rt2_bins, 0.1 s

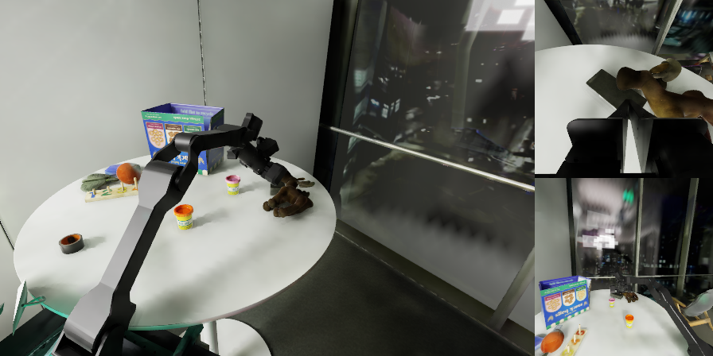R 617 -65 66, 62 -35 -70, -50 -87 -1, 0. Camera -128 -343 452, 83 34 -44, 39 -92 4

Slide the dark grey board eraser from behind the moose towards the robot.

0 129 128 127 128 128 128 255
